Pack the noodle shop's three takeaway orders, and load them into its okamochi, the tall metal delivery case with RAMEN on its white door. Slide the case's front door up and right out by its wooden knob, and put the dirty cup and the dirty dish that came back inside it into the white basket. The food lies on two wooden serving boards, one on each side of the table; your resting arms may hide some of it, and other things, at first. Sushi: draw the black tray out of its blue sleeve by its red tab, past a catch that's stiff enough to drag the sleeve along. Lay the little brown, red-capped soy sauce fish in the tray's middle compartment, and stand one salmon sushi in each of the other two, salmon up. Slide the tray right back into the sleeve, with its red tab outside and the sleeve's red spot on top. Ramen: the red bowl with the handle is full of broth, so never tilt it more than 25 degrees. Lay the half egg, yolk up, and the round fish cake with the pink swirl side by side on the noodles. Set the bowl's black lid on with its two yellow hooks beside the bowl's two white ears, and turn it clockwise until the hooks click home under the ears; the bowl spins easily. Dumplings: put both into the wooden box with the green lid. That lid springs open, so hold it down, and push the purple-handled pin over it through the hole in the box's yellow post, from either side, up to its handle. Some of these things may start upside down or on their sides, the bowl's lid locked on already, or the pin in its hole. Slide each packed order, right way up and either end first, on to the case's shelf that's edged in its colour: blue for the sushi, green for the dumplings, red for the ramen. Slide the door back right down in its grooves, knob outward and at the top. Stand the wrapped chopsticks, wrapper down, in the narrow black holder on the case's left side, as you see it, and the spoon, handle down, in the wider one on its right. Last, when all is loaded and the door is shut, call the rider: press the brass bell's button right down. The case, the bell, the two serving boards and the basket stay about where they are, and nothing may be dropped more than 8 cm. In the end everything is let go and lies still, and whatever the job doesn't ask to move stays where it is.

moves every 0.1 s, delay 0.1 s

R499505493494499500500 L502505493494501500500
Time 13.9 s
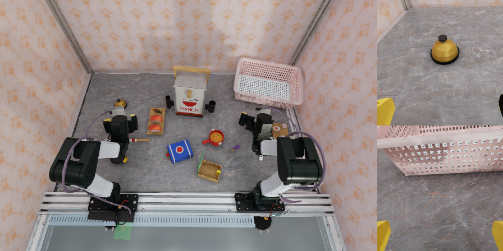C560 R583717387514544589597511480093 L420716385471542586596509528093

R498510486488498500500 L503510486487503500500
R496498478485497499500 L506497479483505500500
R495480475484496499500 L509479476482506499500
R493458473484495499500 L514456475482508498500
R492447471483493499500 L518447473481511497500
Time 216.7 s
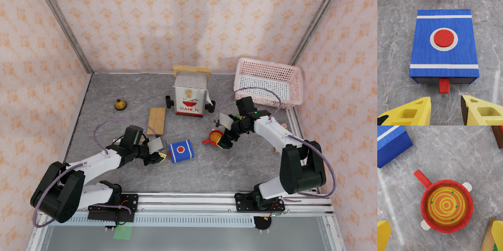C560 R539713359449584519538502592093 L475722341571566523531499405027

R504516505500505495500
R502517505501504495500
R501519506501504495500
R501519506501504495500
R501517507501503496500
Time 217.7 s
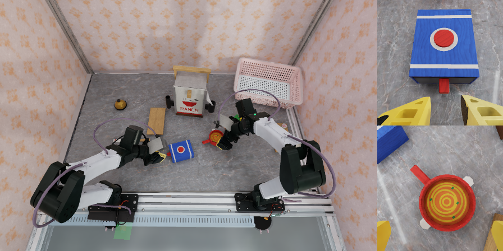C560 R540717359452585519541503591093 L475722341571566523531499405027

R501507506502502497500
R500502505
R501500503
hold
hold
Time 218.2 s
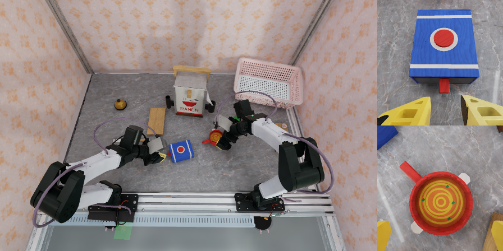C560 R540719361454586522543500590093 L475722341571566523531499405027

hold
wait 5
R496504503501500501500
R492508508502500501500
R489513510
R489516510
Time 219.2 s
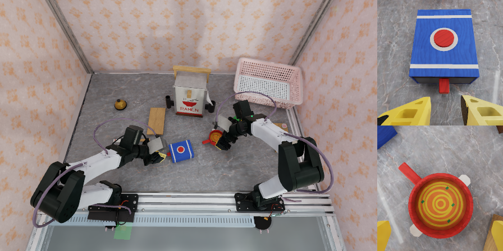C560 R538721361454586522542500591093 L475722341571566523531499405027

R491515509
R494511508
R495509507
R496509505501500500500
R496511503
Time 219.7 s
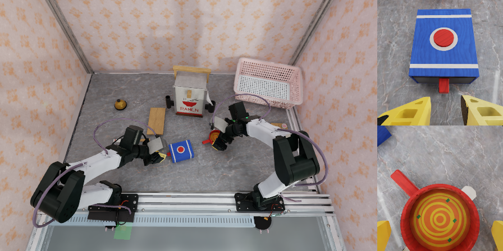C560 R536725363453586522542499591093 L475723341571566523531499405027

R496511502499500499500
R496511501
R497508502
R498506502
R499504503
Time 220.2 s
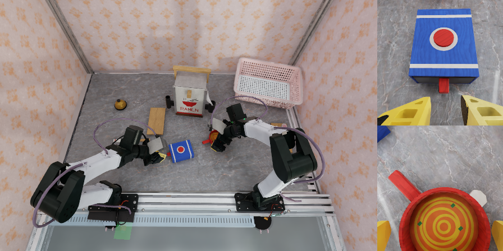C560 R535728362454586521541500591093 L475723341571566523531499405027

R499503503
R500504502
R500504502
R500503502
hold
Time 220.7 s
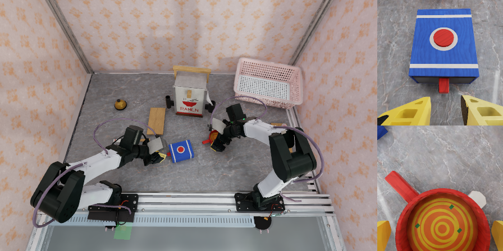C560 R535728363454586521542500591093 L475723341571566523531499405027

hold
hold
hold
hold
R499500500499500500460
R500500500499500500460
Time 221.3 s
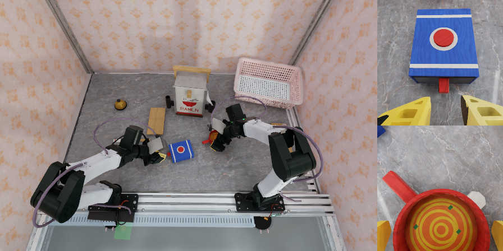C560 R535729363454586521542500591074 L475723341571566523531499405027

R500499500500500500460
R500499500500500500460
R499499500500500500460
R499499500500500500460
R501494497498499500490
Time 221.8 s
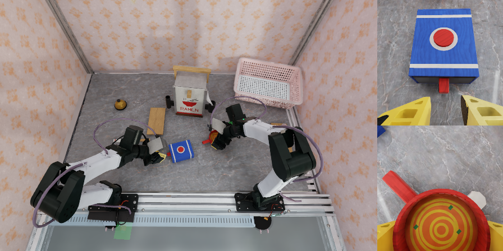C560 R535729363454586521542500591071 L475723341571566523531499405027

R502489493496499499490
R501478492497496500490
R500467493499493501490
R497467492502485502490
R495470490504477503490
R495478485503472503490
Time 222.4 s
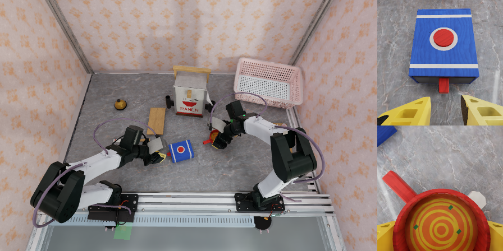C560 R534724362455588516534501594071 L475723341571566523531499405027

R496484482501470503490
R495487479500469503490
R494491479499469504490
R496493482498477504490
R497493482498478503490
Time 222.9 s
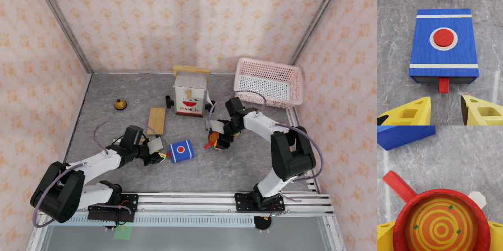C560 R533722357452588502502499600071 L475723341571566523531499405027

R497492482498479503490
R497492485498481504490
R496492484497479504490
R495492482496478504490
R495492483496480503490
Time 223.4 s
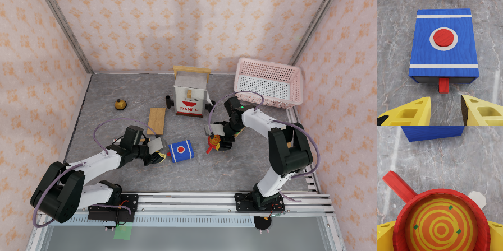C560 R533722355453588493481498598071 L475723341571566523531499405027

R494492484496483503490
R494492484496484503490
R495492487496489504490
R497492488495492504490
R498492488495495504490
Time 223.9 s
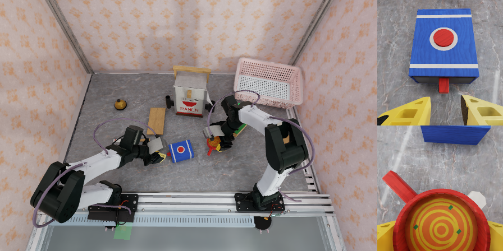C560 R531722354455588487466497594071 L475723341571566523531499405027

R498492489495496503490
R498491489495497503490
R498491489495497503490
R498493491495498503490
R499495492496499502490
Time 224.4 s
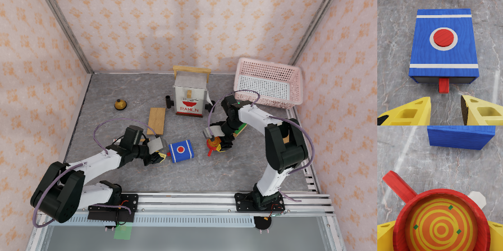C560 R531720352453587483464498593071 L475723341571566523531499405027

R500497495
R501499497
hold
hold
hold
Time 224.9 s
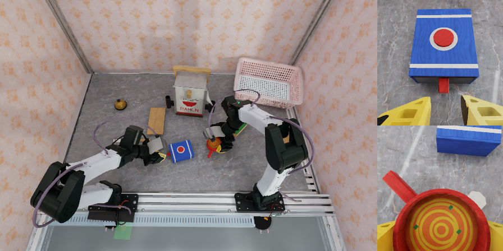C560 R530720350453586480463501593071 L475723341571566523531499405027

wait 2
R500505504502501500490
R499511507504501499490
R499511506504501499490
R500515506503501499490
R501519503
R502522501
R502521501
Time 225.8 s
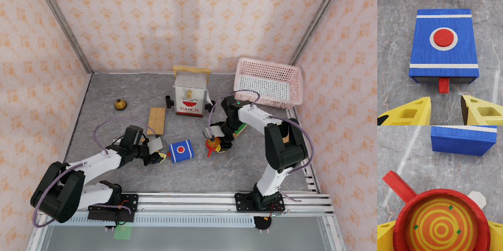C560 R530722352452586482463499593071 L475723341571566523531499405027

R502519500
R502518500501501498490
R503518499
R502518499
R502516499
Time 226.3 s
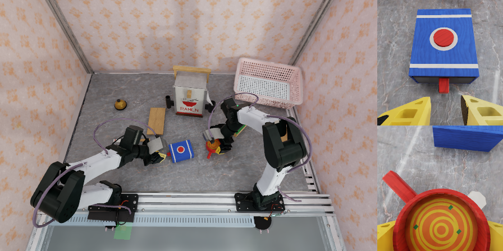C560 R530725351452586481463499593071 L475723341571566523531499405027

R502513500
R502511501
R502511501
R502511500
R502511500
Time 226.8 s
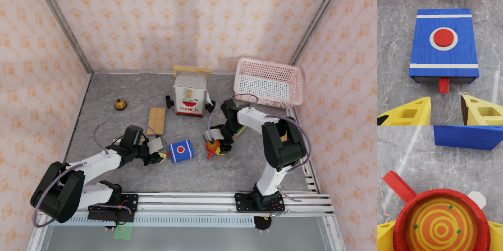C560 R530726351452586482463499593071 L475723341571566523531499405027

R502509500
R502506501
R501503502
hold
hold
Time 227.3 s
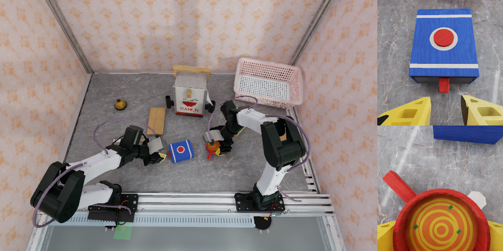C560 R531728351453587483464499593071 L475723341571566523531499405027

hold
hold
hold
hold
R500500498499500500521
R500500499499500500521
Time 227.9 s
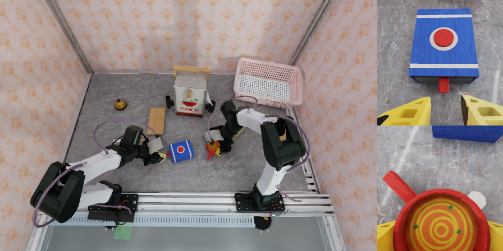C560 R531728351453587483464499593072 L475723341571566523531499405027

R500500499499500500519
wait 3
R503494496497500499500
R507488494496500499500
R510477494496499499500
R511466498
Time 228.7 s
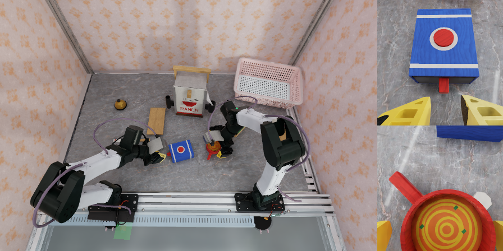C560 R532728349455587479464503593091 L475723341571566523531499405027

R521462507501500497500
R534463511504501495500
R535470509504501494500
R540476509504502493500
R542480510504502492500
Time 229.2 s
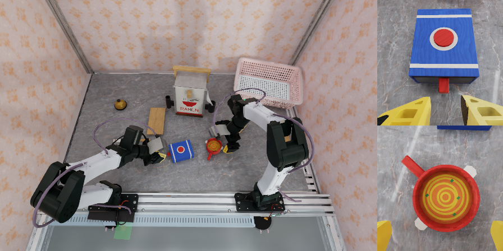C560 R540720353458589481467505594091 L475723341571566523531499405027

R547481513505503491500
R549481515505504490500
R549483514505503489500
R549484514505503489500
R550487513504504489460
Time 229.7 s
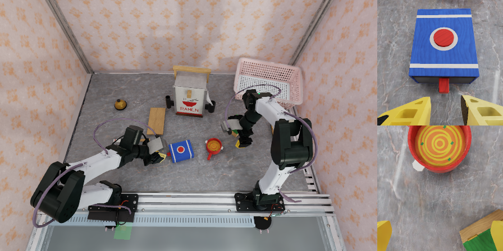C560 R556717359466593487477504597091 L475723341571566523531499405027

R552489512503504489460
R552491512502504489477
R551493512501504489500
R551495511500504488500
R551495510500504488500
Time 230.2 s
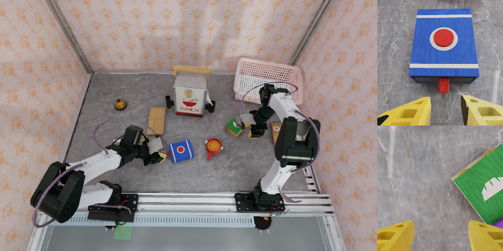C560 R574715366475597494487502599049 L475723341571566523531499405027

R552495510500504488500
R553495510500504488500
R552495510500504489500
R552494510500505489500
R552493511500505489500
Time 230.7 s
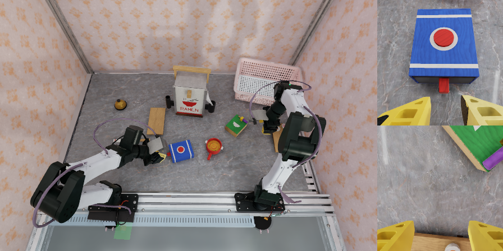C560 R592715371486599498496501600049 L475723341571566523531499405027

R550493510501505489500
R539494506500503491500
R535497505500502492500
R532500507500502492500
R531501507501502493500
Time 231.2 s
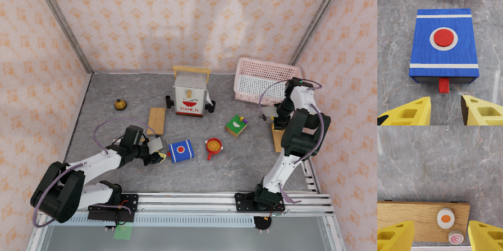C560 R604716375494600500503501600049 L475723341571566523531499405027

R530501507501502493500
R528499509503501493500
R523499509503500494500
R518501507503500495500
R515503505502499496500
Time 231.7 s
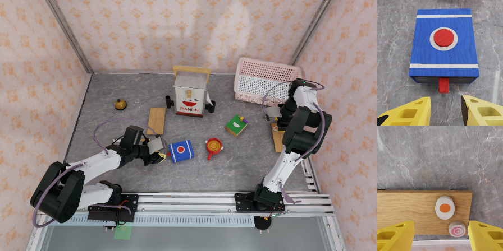C560 R609718375496600498506502600049 L475723341571566523531499405027

R514505504502499496500
R514507502501500496500
R513507500500500496500
R513506499500500497500
R512505498500500497500
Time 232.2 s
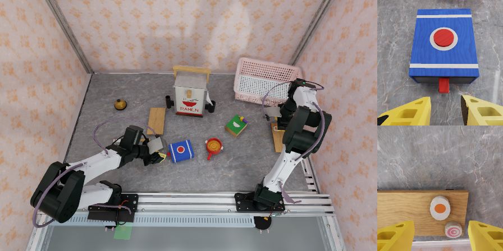C560 R609719377497600500506501600049 L475723341571566523531499405027

R512503498500500497500
R512503498500500497500
R512502499500500497500
R510502499
R506502499
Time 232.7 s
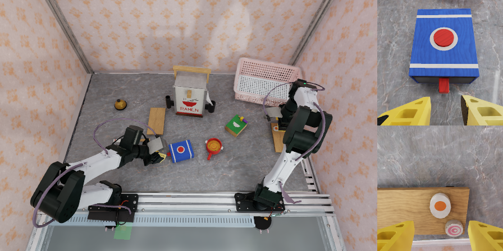C560 R611720376498600500507500600049 L475723341571566523531499405027

R503501500
hold
hold
hold
R501506503501500500500
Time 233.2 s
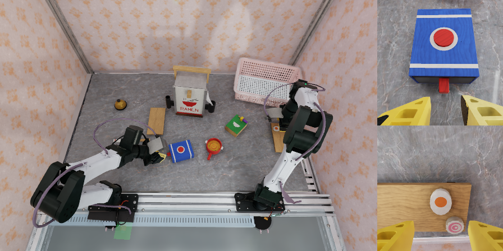C560 R612720376499600500506500600049 L475723341571566523531499405027

R502512506503500499500
R502518505
R501519503
R501516504
R501511504502501499500
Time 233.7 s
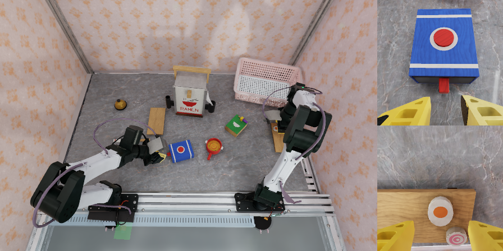C560 R612726376499600500506500600049 L475723341571566523531499405027

R501508503501501500500
R500507501
R499508500
R499509498499501501500
R499509498
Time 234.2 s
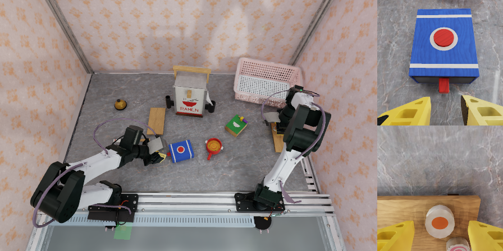C560 R612730376499600500506500600049 L475723341571566523531499405027

R499506499
R500503500
hold
hold
hold
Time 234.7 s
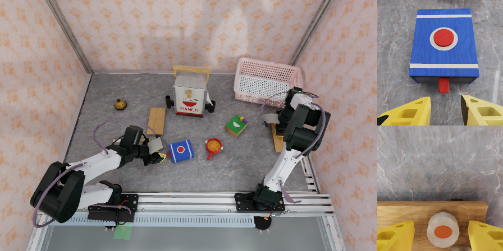C560 R612731376499600500506500600049 L475723341571566523531499405027

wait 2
R500499501500501500495
R500499501500500500495
R500499501500500500492
R500499501500500500492
R500499501500500500492
R500499501500500500492
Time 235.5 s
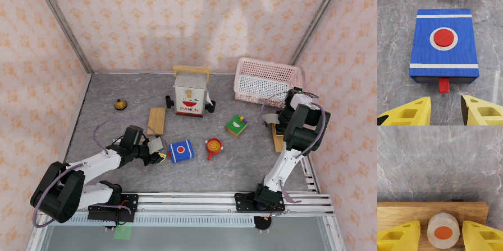C560 R612732376499600499506501600036 L475723341571566523531499405027

R500498501500500500492
R500499501500500500492
R500499500500500500492
R500499500500500500492
R500499500500500500492
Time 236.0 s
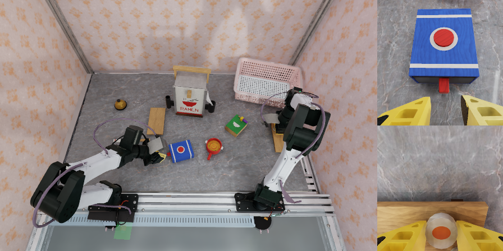C560 R612732376499600500506501600026 L475723341571566523531499405027

R500499500500500500495
R500499500500500500495
R499493497499500500506
R498487494497500501500
R497477495498501501500
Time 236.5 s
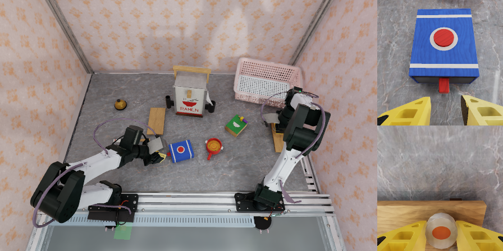C560 R612731376499600500506500600026 L475723341571566523531499405027

R497469496499501500500
R482472493
R467475489500501500500
R469479488
R460482484
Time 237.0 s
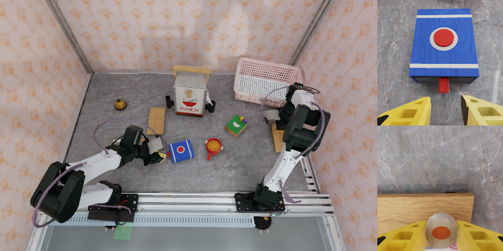C560 R608724377500600500506500600026 L475723341571566523531499405027

R458486481
R453488477499500501500
R451487479
R452487480500499500500
R453487479
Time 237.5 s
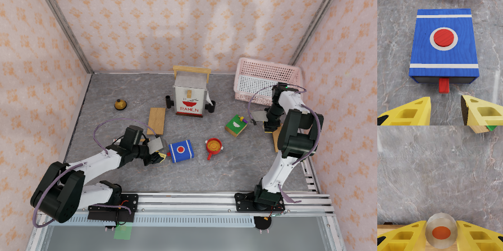C560 R592722373499600499504501600026 L475723341571566523531499405027

R467490482
R468491481500501500500
R465491479
R458490477499500500500
R452488477
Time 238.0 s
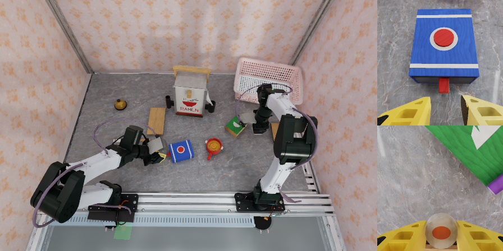C560 R577720369500600499501501600026 L475723341571566523531499405027

R454488477500500501500
R457490474499500500500
R457490473
R457490474499500500500
R459490475
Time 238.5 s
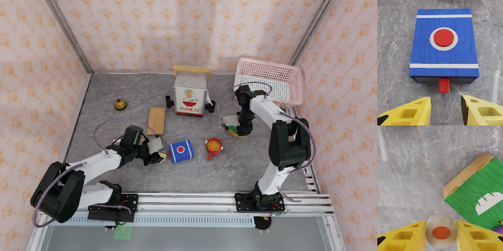C560 R558718365500600500497500600026 L475723341571566523531499405027

R460489476499501500500
R460488478500500501500
R459486481
R470486487502501501500
R473489490502500501500
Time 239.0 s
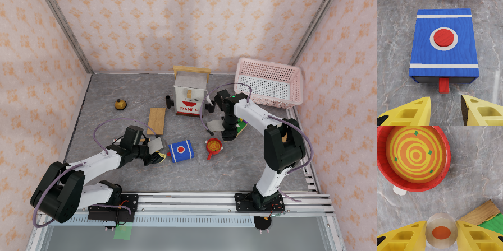C560 R542716359500600499493501600026 L475723341571566523531499405027

R477493490501500501500
R476495490501499501500
R478497491500498501500
R482499492
R487499494
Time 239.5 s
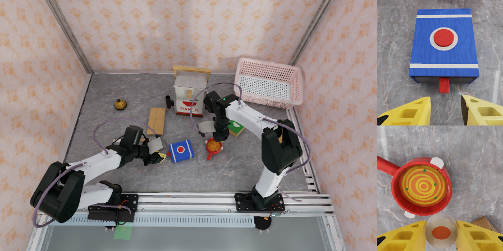C560 R534715357499600501491499600026 L475723341571566523531499405027

R491501494
R494503494500499500500
R495506493
R495509493499498500500
R496512493
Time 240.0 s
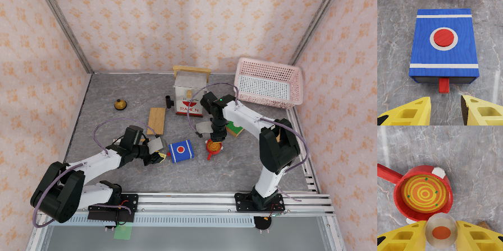C560 R532715357499600501491499600026 L475723341571566523531499405027

R497512493
R496510494
R495507495
R495506496
R496506495
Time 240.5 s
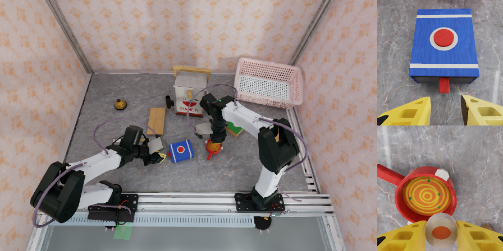C560 R532717356499600500490500600026 L475723341571566523531499405027

R496506495
R497504496
R497501499
hold
hold
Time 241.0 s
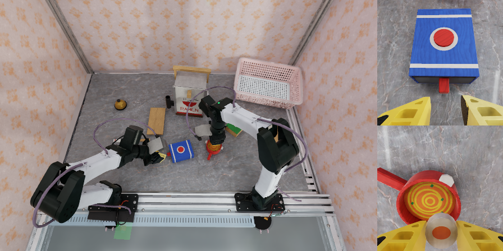C560 R531718355499600500489500599026 L475723341571566523531499405027

hold
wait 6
R499503501
R498507502501499501500
R498509503
R498510502
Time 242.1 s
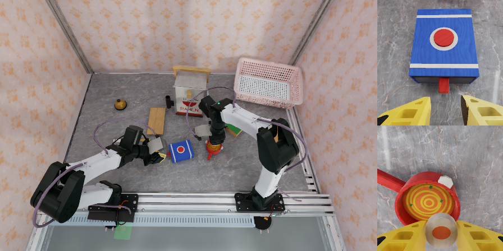C560 R531720355499600500490500599026 L475723341571566523531499405027

R499510502
R500511501500499500500
R500511501
R499508502499499499500
R499507502
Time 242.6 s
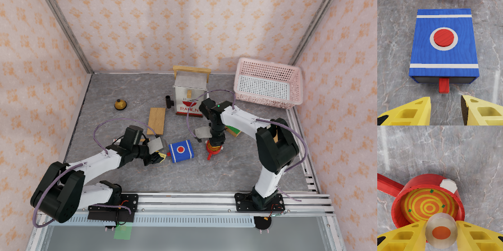C560 R531722355499600501490499599026 L475723341571566523531499405027

R500506501
R499505502
R499505502
R499505502
R499503502
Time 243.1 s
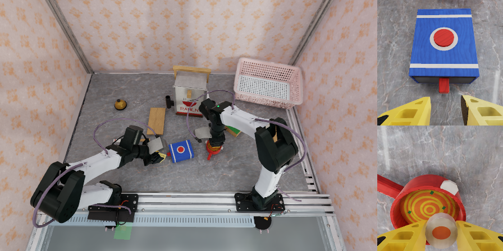C560 R532724354500600499490501599026 L475723341571566523531499405027

R499501502
R499499503
R499499502
R499498502
R499499502
R499499502
R499499502
R499498502
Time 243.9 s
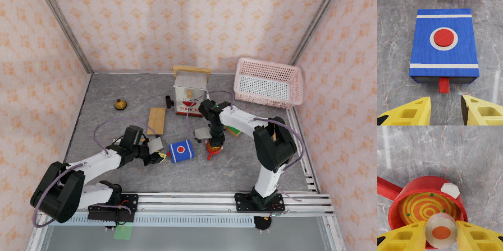C560 R531724355500600499489501599026 L475723341571566523531499405027

R500498501
hold
hold
hold
R500500500500500500521
R501500500500500500521
